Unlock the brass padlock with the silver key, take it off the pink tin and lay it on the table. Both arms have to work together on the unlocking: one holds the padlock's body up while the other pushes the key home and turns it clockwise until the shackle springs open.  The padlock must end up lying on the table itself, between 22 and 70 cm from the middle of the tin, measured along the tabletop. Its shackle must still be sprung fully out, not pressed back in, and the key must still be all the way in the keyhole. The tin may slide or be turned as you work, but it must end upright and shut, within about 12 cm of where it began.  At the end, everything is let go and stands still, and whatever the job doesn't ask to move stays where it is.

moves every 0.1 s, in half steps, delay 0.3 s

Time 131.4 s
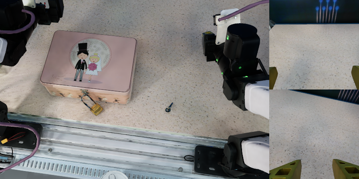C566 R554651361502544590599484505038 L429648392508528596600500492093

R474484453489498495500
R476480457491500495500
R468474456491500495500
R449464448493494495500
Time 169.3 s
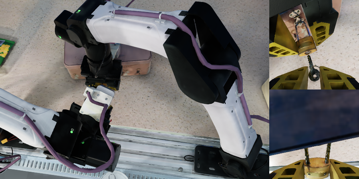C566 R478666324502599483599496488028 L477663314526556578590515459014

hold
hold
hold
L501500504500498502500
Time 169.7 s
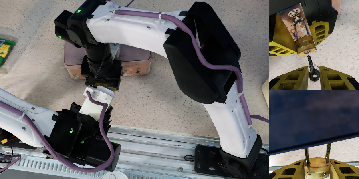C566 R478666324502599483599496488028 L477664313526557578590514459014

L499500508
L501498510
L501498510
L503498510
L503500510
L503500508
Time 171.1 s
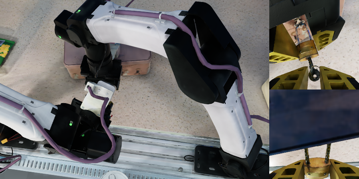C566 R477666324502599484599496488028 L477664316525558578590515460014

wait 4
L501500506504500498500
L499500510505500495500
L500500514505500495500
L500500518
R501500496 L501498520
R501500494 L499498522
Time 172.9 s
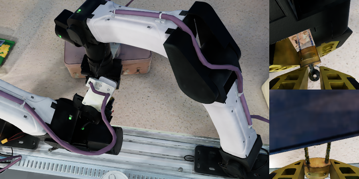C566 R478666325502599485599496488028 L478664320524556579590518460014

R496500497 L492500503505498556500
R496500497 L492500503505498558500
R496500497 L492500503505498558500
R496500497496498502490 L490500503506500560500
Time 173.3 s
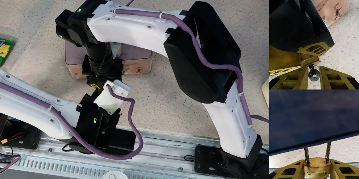C566 R479666325503599484599495488028 L479664319510558581583540461014

R496500497 L490500503505500558500
R494500497 L492500503505498558500
R496500497 L492500503506498560500
R496500497 L490500503504498560500
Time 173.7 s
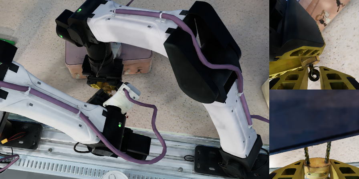C566 R479666325503599484599495489028 L480664319497557582572558462014

R496500497 L490500503504498560500
R496498497496498502490 L492500503504498560500
R495500495 L492498499504498546500
R495500491 L492498497504498530500
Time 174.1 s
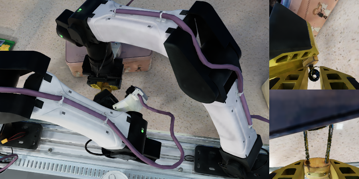C566 R479666325503599483599495489028 L480664319484552584554576464014

R494498487 L491498493502498518500
R496500484 L493498491502500516500
R498500486 L493498491502500516500
R500500488 L495500493504500514500
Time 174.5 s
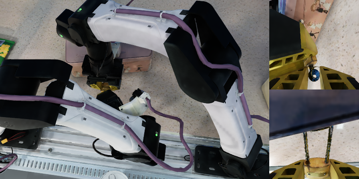C566 R478666324502598483599496490028 L479665319473547584539585465014

R500500488 L495500495504500514500
R501500490 L496500497504500514500
R503500490 L498500496504500512500
R503500492 L498500496504500512500
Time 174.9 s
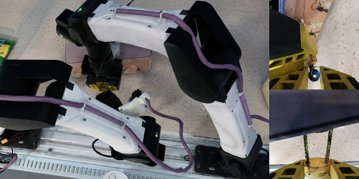C566 R478666324501598482599497490028 L479664319473547584538585464014

R503500494 L498500498503500510500
R503498496 L498498500503500506500
R506498497
R506498497
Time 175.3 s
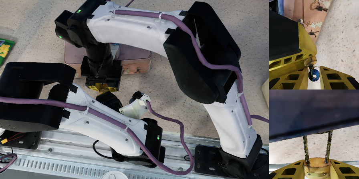C566 R478666323501598482599497490028 L478665318471546584535587464014

R506498497
R506498497 L500496502
R506496497 L500496502
R504496499 L500496502
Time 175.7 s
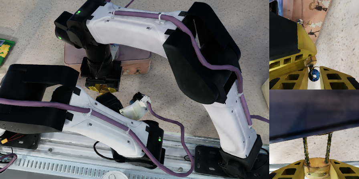C566 R477666323501598482600497491028 L478665318470545584533587465014

R504498499 L498496502
R504498499
R504498499
R504498499
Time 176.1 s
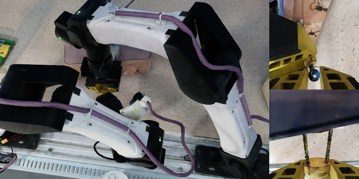C566 R478666323501598482599497490028 L478665318470545584534587465014

R504498499 L498498502500500486500
L498498502500500470500
R504500499 L498498502498500456500
R506500497499500496490 L502496502495500444500
R510498497 L504496501492498440500
R510500497 L504496501494498440500
R510500497499502496490 L504498501495500442500
R510500497 L504498501495500442500
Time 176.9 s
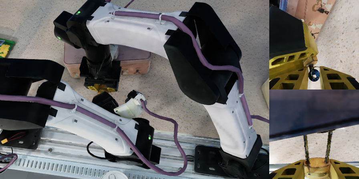C566 R477666323500599483599498490028 L478665318478550584547581464014

R510500497 L504498501495500442500
R510500497 L504498501495500442500
R510502497 L504498501495500442500
R510502497 L504498501495500442500
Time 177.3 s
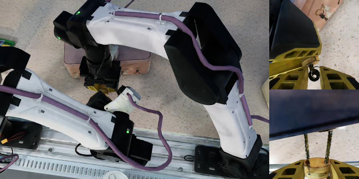C566 R477666323500599483599498489028 L477664318490555583564567463014

R510502497 L504498501495500442500
R510502497 L504500501495500442500
R510502497499502496490 L504500501495500442500
R510502497 L504500501493500442500
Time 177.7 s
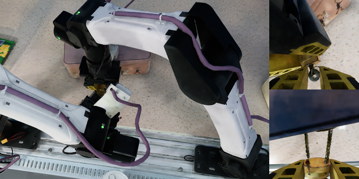C566 R476666323500599483599498489028 L477664318505558581579548461014

R508502497 L504498501495500458500
R506500497 L502498502497500474500
R506500497 L500498502500500486500
L498498502501500490500
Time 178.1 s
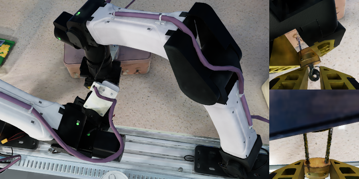C566 R477666323501599484599497488028 L477664318522557579589522459014

L496498502501500492500
L494498503501500492500
L494498503
L494498503
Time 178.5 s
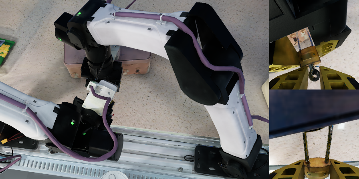C566 R478666323502599484599496488028 L478664318525556579590517459014

L496498502
L496498502
L496498502
L496498502
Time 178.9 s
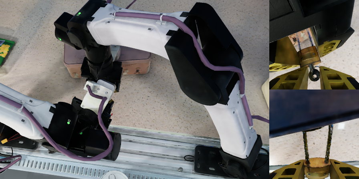C566 R478666323502599484599496488028 L478664318528555578590512459014

L496498502
L496500502501500504515
L496500502502500504515
L498500500500500502509
R497504504
R497504504
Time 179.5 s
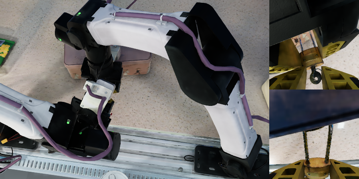C566 R478666322502599483599496487028 L478664318528555579590513459022

R497504504
R497504504
R497504504
R497504504 L501482490
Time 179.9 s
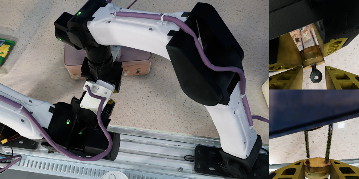C566 R478666322502599483599496487028 L477664318527555579590513459027

R497504504 L499466478
R497504504 L474458473492496501500
R497506510 L450454474482494500500
R502510518508498497490 L441458479480492501500
R511516525511498493490 L424468502477492507500
R522522529513498488490 L408482520478492517500
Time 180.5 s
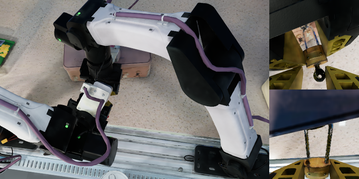C566 R477665320499598479599498487028 L475662315526557578590514460028

R512520529511500493490 L407494528470492514500
R498518531512500498490 L439506512474498513500
R493516523508500501490 L445508513473502511500
R489516522508502503490 L454512506467510508500
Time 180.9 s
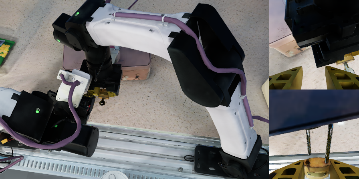C566 R478664319502598479599496488028 L464655318523563574593508465028

R489514522508502503490 L445510511460510505500
R486512520507502505490 L470508500464514503500
R482506518510506513490 L477504495466522502500
R480502515511510521490 L478498499466526498500
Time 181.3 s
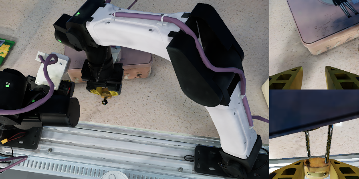C566 R479665320504598480599493489028 L450654326514569571596509473028

R481496512513514526490 L467490508465526494500
R481484510511514527490 L490486501470530490500
R479480509510518529490 L505472491480542488500
R477478509510522531490 L517452490488552483500
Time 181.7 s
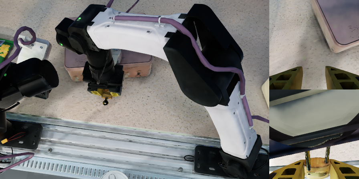C566 R479668321504598483599494489028 L440653330509576565597509476028

R475476509511524535490 L510424501498550472500
R477474509506522530490 L531426504502546471500
R475474509506522530490 L546414498515556474500
R475474509508524533490 L554402493525564473500
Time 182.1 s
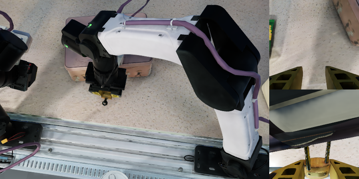C566 R479669321493599490599505485028 L425652332505583556597508478028

R473474510509526537490 L538378499534556469500
R471474510511528541490 L545394504533550474500
R467472510514530545490 L563420506529554478500
R467474510516534546490 L574440509526554481500
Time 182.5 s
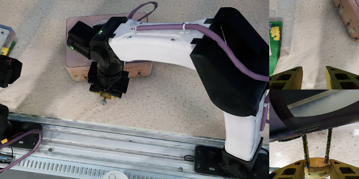C566 R478669322485599495597513480028 L421646331512583554596505472028

R463474511516534548490 L562440514526542481500
R463476513516536548490 L555440519528534480500
R463476511516536548490 L551438524528530480500
R465476511516536546490 L545444522526524483500
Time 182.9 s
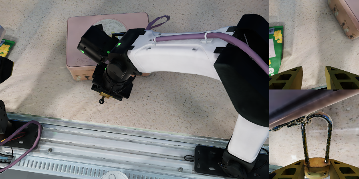C566 R477669323468595507590533472028 L419641329518581556594503465028

R465472511516534548490 L537454521522518483500
R465466511516532548490 L529466520518512486500
R465462511519532550490 L522474517513508488500
R465458511519532550490 L516480514509506493500
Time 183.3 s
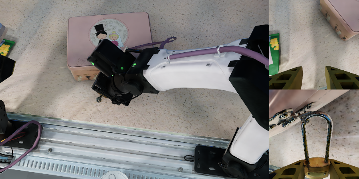C566 R476669324457588521581548465028 L422637329525578557591502458028

R465454513521532550490 L509488509505502495500
R465452513519534550490 L504496503
R466450515521534552490
R464448519523536552490
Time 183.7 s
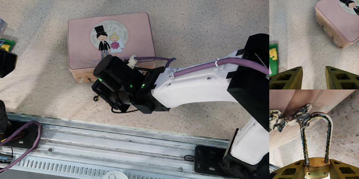C566 R474671325448576538565565461028 L425633332532572561588501453028

R463446523525536551490 L498504500
R463444525525538551490 L498504500
R465442525525538551490 L498504500
R467442524528540549490 L498504500
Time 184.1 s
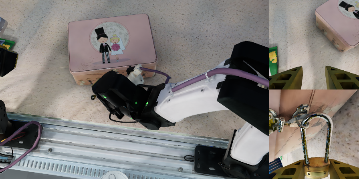C566 R473670325445566551552575459028 L426633332533571562588501452028

R471442524530540547490 L498504500
R473442524532540544490 L498504500
R473442524532540542490 L498504500
R471442524531542540490
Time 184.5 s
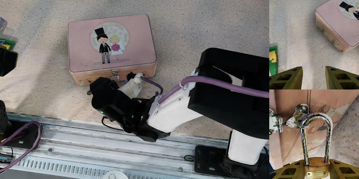C566 R471670328449550570535586463028 L426633332533571562588500453028

R469440524529542539490
R471440522529544537490
R475440523527544535490
R496444519520534532490
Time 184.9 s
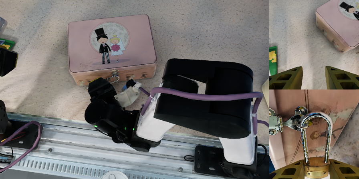C566 R470670331461535585524593472028 L426633332533571562588500453028

R518448516514522530490
R536450514510514527490
R546454512507510525490
R546448514507508525490
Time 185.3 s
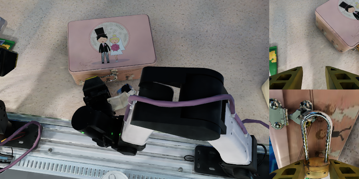C566 R469669333473525593516596479028 L426633332533571562588500453028

R544446516508506527490
R540448517507504525490
R530450514505502524490
R522452511505500522490
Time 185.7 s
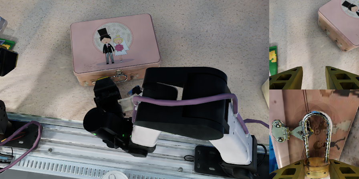C566 R477669333476523594515597480028 L426633332533572562588500453028

R505452509505498522490
R499454508505496522490
R497454508505496522490
R501454508505496522490
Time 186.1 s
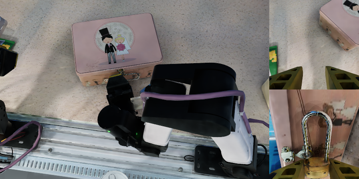C566 R485668334479522595513597481028 L426633332532572562589500454028

R503454508505496522490
R501454508505496522490
R499456508505496520490
R491454509505496522490
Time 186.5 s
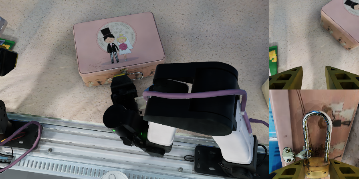C566 R487668335479522595513597481028 L426633332532572562589500454028

R487452508505496524490
R483450506505496524490
R483450506505496524490
R483450506505496524490
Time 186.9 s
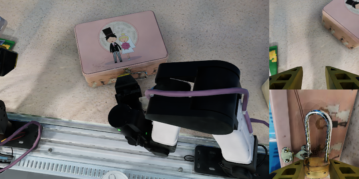C566 R490668335479522595514597480028 L426633332532572562589500454028

R483454506505496522490
R485460506505496520490
R486472504504498514490
R490484501501498508490
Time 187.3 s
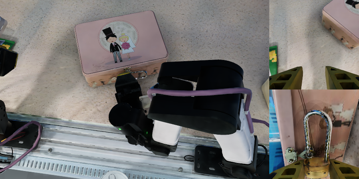C566 R490667335478521595511598481028 L426633332532572562589500454028

R494494501
R494498501
R496502501
hold
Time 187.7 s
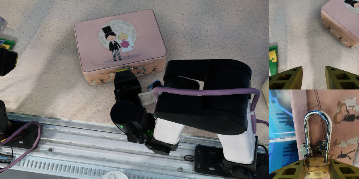C566 R488662336476518595504598482028 L426633332532572562589500454028

hold
R502500488
R507500475
R526496468491490495490
R550494463480480488490
R566502467469476480490
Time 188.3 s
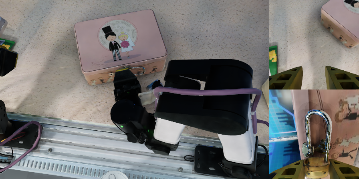C566 R488662336475518595503598483028 L426633332532572562589500454028

R560516468460472473490
R561542474451472464490
R567566469446470455490
R571580469441470449490
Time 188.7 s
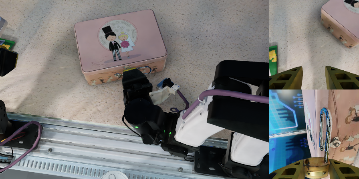C566 R493654332467522592503597477028 L426633332532572562589500454028

R570584465437470450490
R566576465437470450490
R556556469438470456490
R552542469441470461490
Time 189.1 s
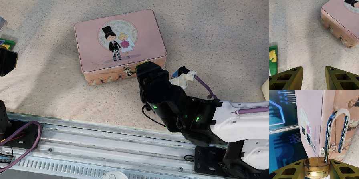C566 R501652332460539583513592463028 L426633332532572562589500454028

R554538469441470463490
R556534467439468465490
R558530468439470467490
R558530468438470470490
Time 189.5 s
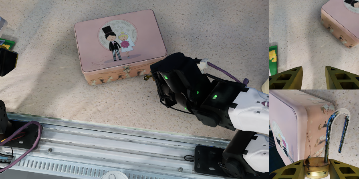C566 R512658332464566566531575442028 L426633332532572562589500454028

R560534466436472470490
R562532466436474472490
R564530468436476474490
R570532467436478476490
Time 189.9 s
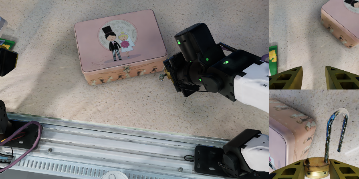C566 R523659334471586542546551427028 L426633332532572562589500454028

R574536464434480476490
R567548457441482479490
R554552449450484484490
R541550446458488487490
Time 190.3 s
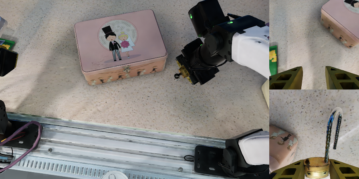C566 R534662336480596517555525420028 L426633332532572562589500454028

R534542453464490490490
R529538458468494490490
R525536457473496491490
R518532455477496493490
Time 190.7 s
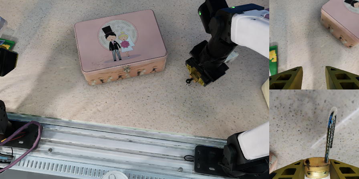C566 R541668335486599501559509420028 L426633332532572562589500454028

R516532456479496495490
R514534454479498495490
R514536456481498494490
R513536458481500494490
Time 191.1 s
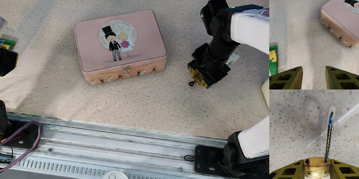C566 R543671334487599496561505421028 L426633332532572562589500454028

R513538460481500494490
R513532462481500494490
R512526464481500494490
R512522464481500494490
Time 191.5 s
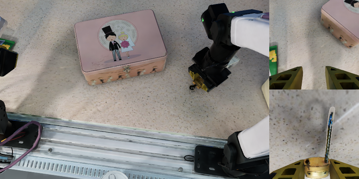C566 R544673332487599495562504421028 L426633332532572562589500454028

R509522463481500494490
R509522463481500494490
R511520462481500494490
R510518464483500494490
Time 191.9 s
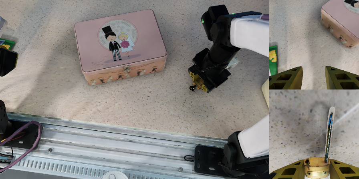C566 R544675332487599495562504421028 L426633332532572562589500454028

R510512468485500496490
R507504479489500495490
R506498487494500497490
R505498491
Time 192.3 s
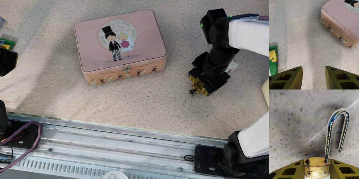C566 R545677330488599491562501421028 L426633332532572562589500454028

R501498496
hold
hold
hold
